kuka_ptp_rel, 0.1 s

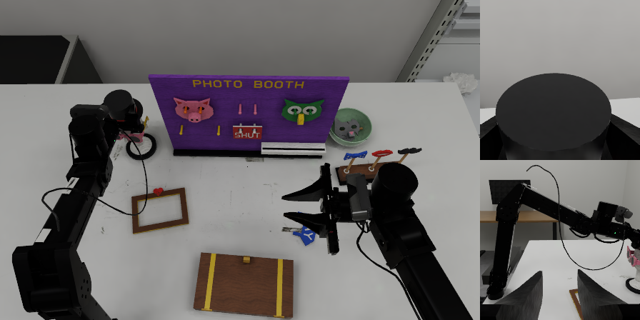R joints 15 72 64 -2 -76 -7, 238 -81 321, 2 100 0, 100 -2 0, 29. L joints 5 102 77 16 9 2, 559 331 213, 98 -7 -21, -7 -100 1, 73. Camera 5 0 908, 49 1 -87, 1 -100 -1

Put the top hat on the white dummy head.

R: GRIP(29.7)
L: PTP_REL {A1 -0.03, A2 0.06, A3 -0.55, A4 0.60, A5 -0.03, A6 -0.01}
L: GRIP(31.4)
